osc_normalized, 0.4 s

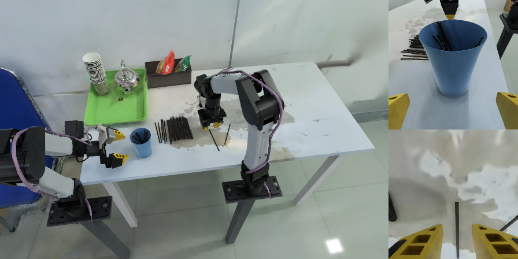R 280 -202 40, 0 -1 -100, 18 -98 1, 30. L 202 152 69, 17 -93 -33, -98 -19 2, 94. Camera -357 -40 851, 61 -9 -79, -13 -99 1

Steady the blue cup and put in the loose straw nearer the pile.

[0.016, 0.000, 0.009, -0.024, -0.038, 0.000, 0.36, 0.000, 0.000, 0.000, 0.000, 0.000, 0.000, -1.00]
